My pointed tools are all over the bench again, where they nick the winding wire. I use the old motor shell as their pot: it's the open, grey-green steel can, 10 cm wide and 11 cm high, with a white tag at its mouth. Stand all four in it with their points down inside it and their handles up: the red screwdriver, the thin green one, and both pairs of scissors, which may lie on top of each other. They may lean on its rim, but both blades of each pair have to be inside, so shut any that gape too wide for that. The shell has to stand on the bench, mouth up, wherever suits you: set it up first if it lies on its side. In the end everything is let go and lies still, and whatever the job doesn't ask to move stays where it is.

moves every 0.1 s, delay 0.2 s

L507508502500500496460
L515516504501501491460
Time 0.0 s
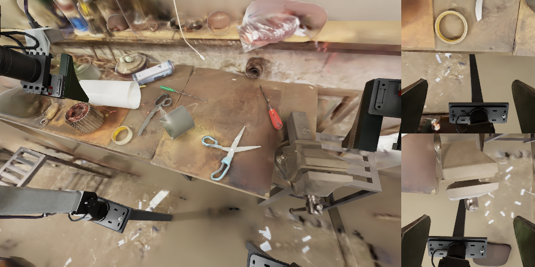C560 R566576280512588547597501474087 L398575329515587546596499472087

L524525505502501485468
L532524507505501480490
L531512508508501480494
L534510510509502478500
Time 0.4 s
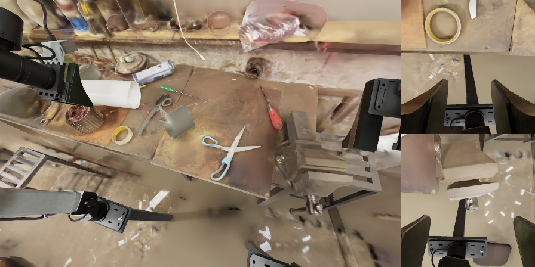C560 R566576280512588547597501474087 L401586330521589541596490473039

L536512512509502477500
L533512509508502479500
L535512509508502478500
L537512510509503476500
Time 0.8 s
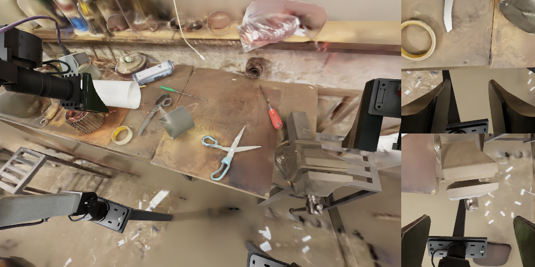C560 R566576280512588547597501474087 L407594331533584544594477473039

L534507508509503478500
L535508508509503477500
L537508509510504475500
L532504507509504478500
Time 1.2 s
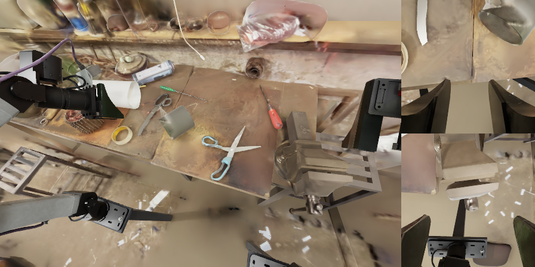C560 R566576280512588547597501474087 L415605332547575545588461473039

L533505506509504477500
L535505507510504474500
L529502504509504478500
L529501502509505477500
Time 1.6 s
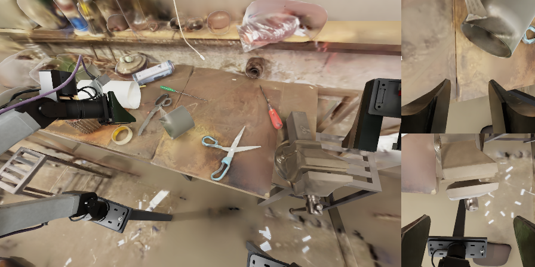C560 R566576280512588547597501474087 L422615332560564547579446472039

L531499504511505475500
L532508498510506472500
L531509494508507471500
L525497499508507477500
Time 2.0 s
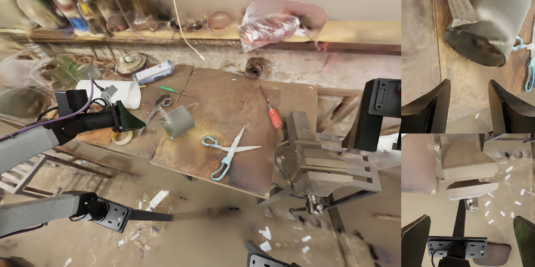C560 R566576280512588547597501474087 L428622331570552549570434471039

L522488498510507478500
L520483496512507479500
L517491489509507480500
L514491490507506484500
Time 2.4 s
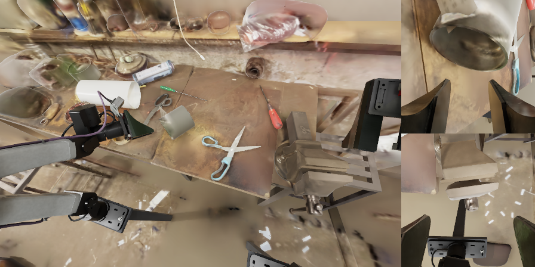C560 R566576280512588547597501474087 L434629330580534549553421468039

L512484492508506486500
L511481492509506488500
L510486489507506489500
L509490486504506490500
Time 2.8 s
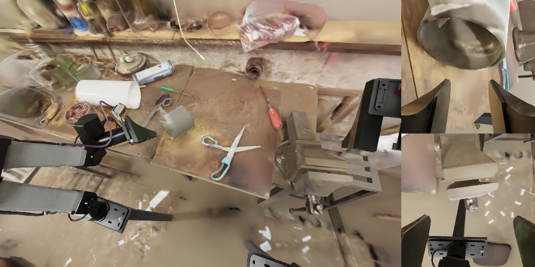C560 R566576280512588547597501474087 L436630327584523549542416466039

L508492486504506490500
L507491486504506491500
L507491488504506492500
L506489491505505494500
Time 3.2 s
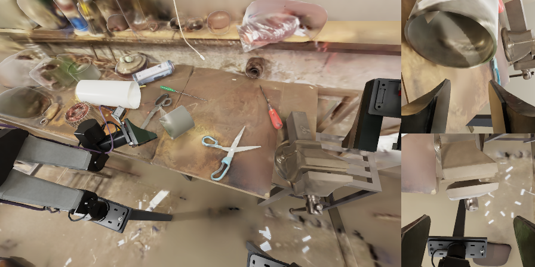C560 R566576280512588547597501474087 L437631325586517548536413466039

L505489493505505496500
L505491493504505497500
L504494492502505498500
L504496493501504498500
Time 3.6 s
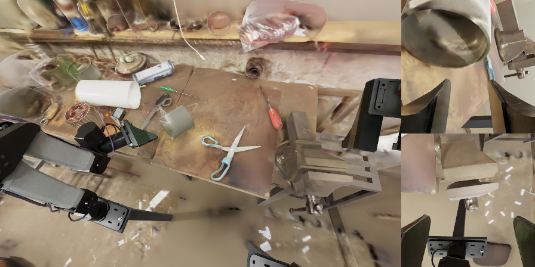C560 R566576280512588547597501474087 L437629324587512547532413463039

L503498494500503499500
L502499495
L501500497
hold
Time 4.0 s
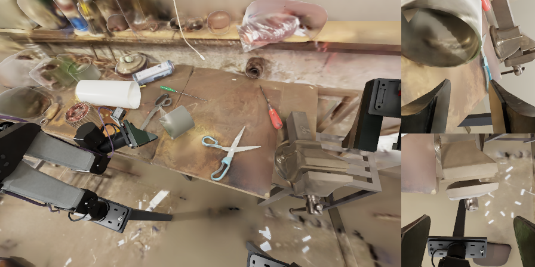C560 R566576280512588547597501474087 L438628323589510545530413461039

hold
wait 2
L512499504
L521498507
L525497512
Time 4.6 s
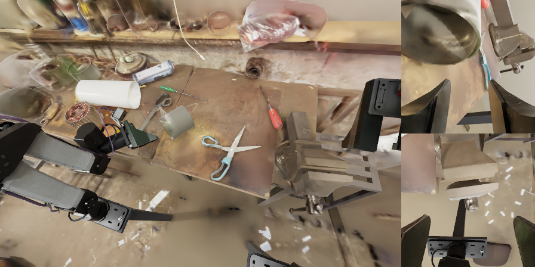C560 R566576280512588547597501474087 L439628322590510543529413461039

L521496520501496500500
L511498521501494500500
L508501521500493500500
L507502520499494501500
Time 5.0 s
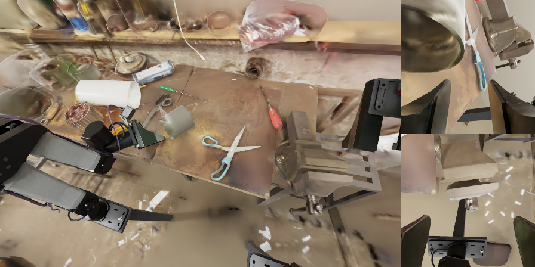C560 R566576280512588547597501474087 L448626321592510539527413458039

L509500521500495500500
L508499521501495500500
L507502519499495501500
L506502517499495501500
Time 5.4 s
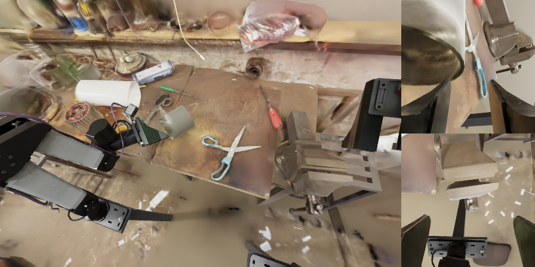C560 R566576280512588547597501474087 L450626323591510540527413459039

L507501518500495501500
L506502518499495501500
L504503515499496501500
L501504513498496501500
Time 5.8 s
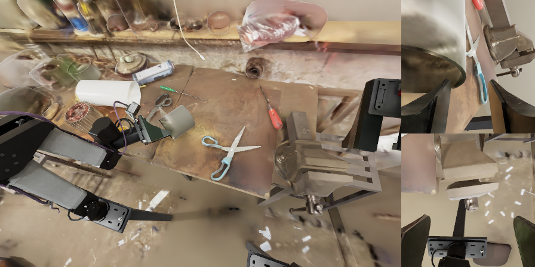C560 R566576280512588547597501474087 L452626325591509540527413458039

L500505512498496501500
L500505512498496501500
L500504512498496501500
L499503510498496501500
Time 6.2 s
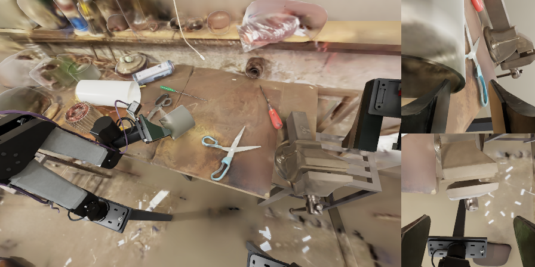C560 R566576280512588547597501474087 L453626326591509541528413458039

L499502506
L499502503
hold
hold
